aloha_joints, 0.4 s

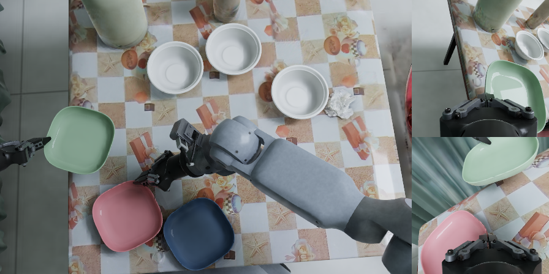R joints -38 71 -33 76 30 -35 -37, 317 154 40, -9 74 -67, 86 -28 -42, 3. L joints 68 -21 -2 -89 -77 24 17, 416 335 105, 46 -49 -74, -23 -87 43, 2. Camera 156 7 1062, 24 -2 -97, -7 -100 0
[1.181, -0.358, -0.028, -1.554, -1.351, 0.419, 0.299, 0.02, -0.657, 1.242, -0.579, 1.330, 0.516, -0.615, -0.640, 0.03]

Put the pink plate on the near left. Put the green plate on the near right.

[1.154, -0.341, 0.017, -1.555, -1.373, 0.399, 0.293, 0.00, -0.636, 1.253, -0.616, 1.283, 0.529, -0.578, -0.634, 0.00]
